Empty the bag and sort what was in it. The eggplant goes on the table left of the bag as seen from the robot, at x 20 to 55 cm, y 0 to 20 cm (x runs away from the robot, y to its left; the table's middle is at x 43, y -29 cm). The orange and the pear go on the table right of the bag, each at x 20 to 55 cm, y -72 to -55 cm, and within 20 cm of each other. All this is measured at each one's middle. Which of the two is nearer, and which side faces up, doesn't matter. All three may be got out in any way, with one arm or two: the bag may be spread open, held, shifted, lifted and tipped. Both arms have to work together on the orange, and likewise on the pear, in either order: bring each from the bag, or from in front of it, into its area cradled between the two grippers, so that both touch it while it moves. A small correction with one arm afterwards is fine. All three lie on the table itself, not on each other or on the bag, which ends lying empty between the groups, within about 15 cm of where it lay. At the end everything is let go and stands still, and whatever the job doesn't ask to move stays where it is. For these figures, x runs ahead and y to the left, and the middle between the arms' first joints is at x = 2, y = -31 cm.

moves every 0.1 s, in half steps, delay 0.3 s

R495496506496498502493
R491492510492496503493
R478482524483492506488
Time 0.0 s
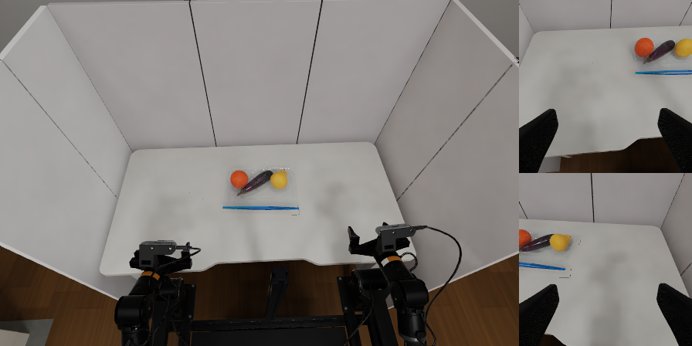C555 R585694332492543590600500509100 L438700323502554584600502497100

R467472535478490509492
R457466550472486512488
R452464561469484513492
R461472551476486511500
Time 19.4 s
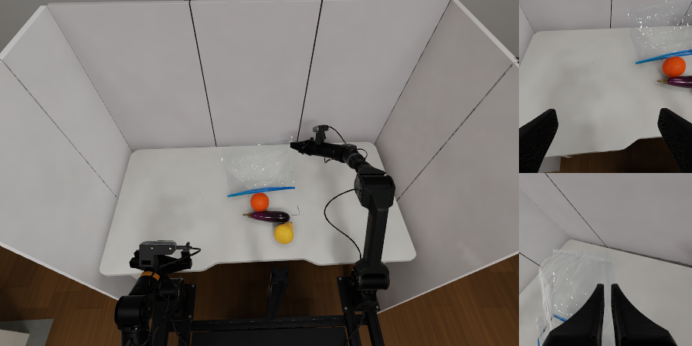C555 R541719438418530549556557560007 L438700323502555584600502496098

R514508553471520487494 L523456546492532517493
R518518554466522487494 L529452557491536519495
R522538542462520497494 L535454565491540522493
R522554529459518506494 L541458570490542520495
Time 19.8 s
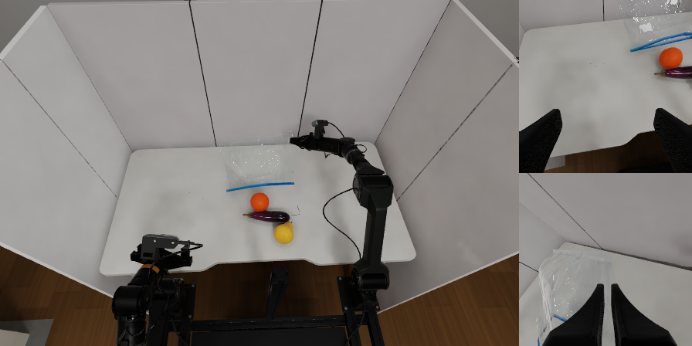C555 R541718444423539550563560550007 L440698327507561579599507485089

R522568518458514516494 L548466574491544519493
R522574509457512520494 L553472579491544519495
R520546505469508515494 L539480555496528513500
R523540505472506515494 L538486556498526514495
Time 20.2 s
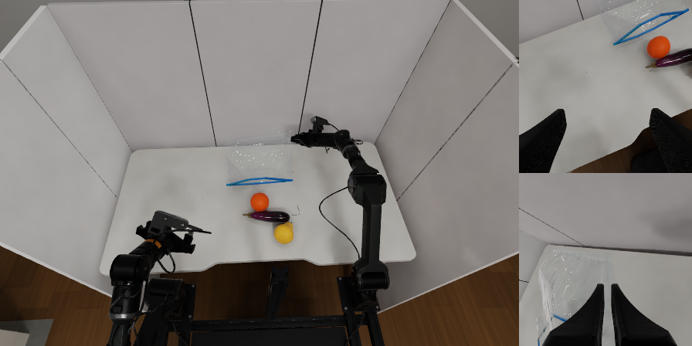C555 R543726450428549549567567532007 L444693335515569571592516465082

R521540506472506518494 L542490561496528513495
R519532503477506517494 L539492555496524510500
R517534502479506514506 L548496555498528511495
R516532504482504511500 L556502557498530511496
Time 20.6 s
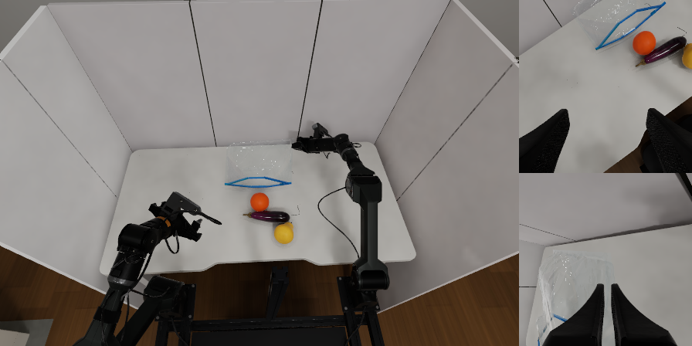C555 R546739451426552542562578513007 L452692346522575562581521446074

R513522504486504509500 L552502553499528510500
R511516502490502507514 L555508553498528511495
R511512502496500504505 L560514553498530511495
R510508501 L560514550498528509500
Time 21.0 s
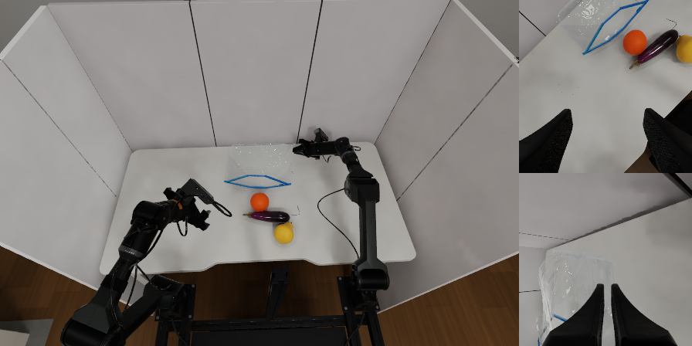C555 R547747451424552539557582501007 L459693354526579555570524433070

R510496501500500503504 L561520548499530510500
R511488500500500503507 L567524548498530509500
R511486500 L568526547498530509500
R520482496 L571532544498530509500
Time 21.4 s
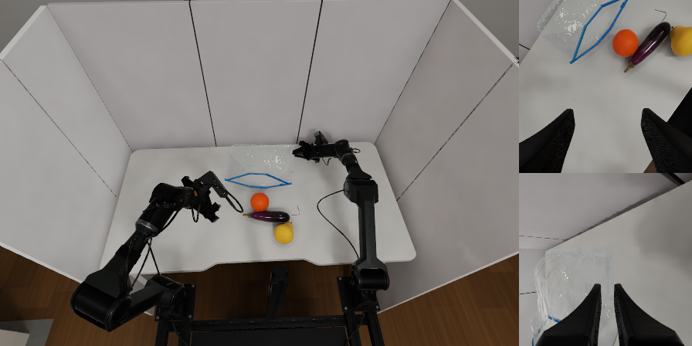C555 R548750451424553538557582499014 L466697360528583548558525422066

R524478492 L572536539498530509500
R529474489 L575538537498530509500
R532458483504498504509 L575542531499528507500
R533446479506498503509 L575546528499528507500
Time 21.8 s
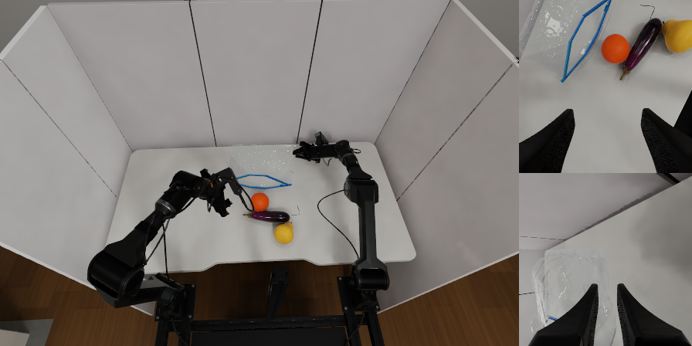C555 R549751450424553538557582498019 L476703367529587540542526413066

R533438476506498503505 L575548525499528507500
R523446483504500504500 L555532520499520504500
R519444479504500504500 L553534516500520503500
R517440472503498506500 L557540515500522506500
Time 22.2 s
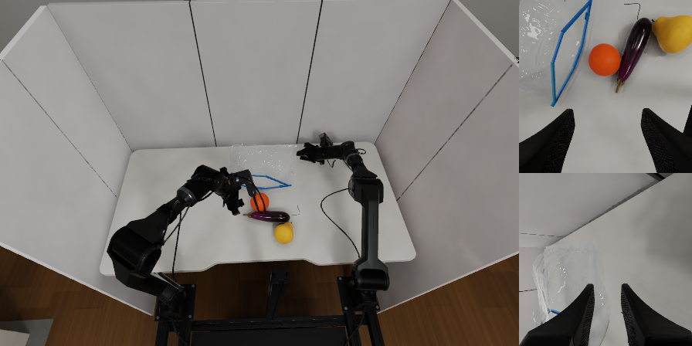C555 R554749447424554537557582497027 L487712371529590532525525406066

R517432467504498504500 L569550514500526506500
R516440477504500504500 L553536511500520503500
R512448484504500504500 L550540508500520503500
R509456487504500504500 L554544506499520504500
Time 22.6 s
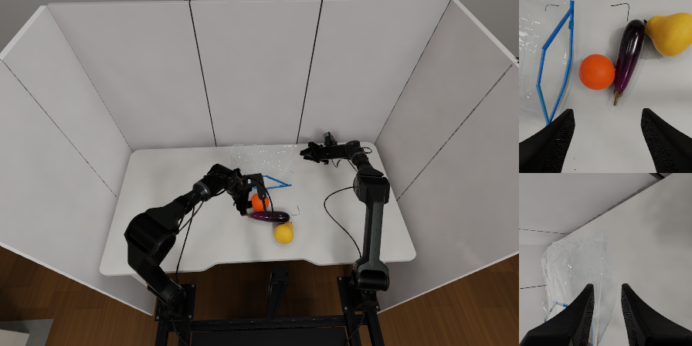C555 R556743443424554537557582497027 L495720373529592526513523404066

R508460486 L561552505499522504500
R507464490 L551542504500518503500
R507468495504498504500 L544534502500516503500
R506472500 L538528503501514501500
